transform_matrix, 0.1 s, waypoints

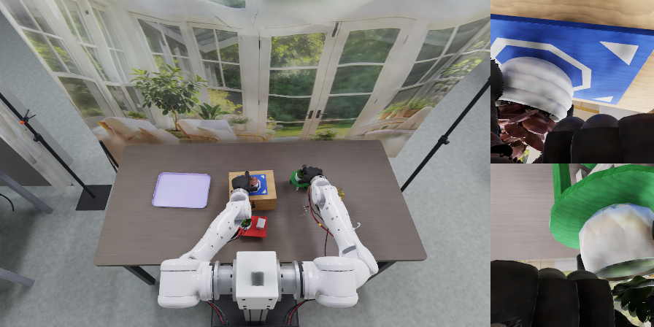R 590 -269 110, 30 60 -74, -90 44 0, 55, tips -4 -105 202, 3 -180 198, -2 -123 118, 10 -123 107, 24 -120 99. L 532 17 151, 37 -56 -74, 84 54 1, 55, tips -36 105 201, -31 174 200, -28 122 116, -12 121 111, 6 120 103. Camera -180 16 1365, 57 1 -82, -1 -100 -2
right matrix: -0.326 -0.897 0.299 0.590 -0.664 0.442 0.603 -0.269 -0.674 -0.002 -0.739 0.110; gripper: 0.055; thumb: -0.004 -0.105 0.202; index: 0.003 -0.180 0.198; middle: -0.002 -0.123 0.118; ring: 0.010 -0.123 0.107; little: 0.024 -0.120 0.099
left matrix: -0.392 0.843 0.368 0.532 0.626 0.537 -0.565 0.017 -0.674 0.009 -0.738 0.151; gripper: 0.055; thumb: -0.036 0.105 0.201; index: -0.031 0.174 0.200; middle: -0.028 0.122 0.116; ring: -0.012 0.121 0.111; little: 0.006 0.120 0.103

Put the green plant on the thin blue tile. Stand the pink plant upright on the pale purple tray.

right matrix: -0.322 -0.899 0.298 0.588 -0.661 0.439 0.609 -0.267 -0.678 -0.001 -0.735 0.154; gripper: 0.040
left matrix: -0.402 0.841 0.362 0.530 0.623 0.540 -0.566 0.017 -0.672 -0.002 -0.741 0.195; gripper: 0.041
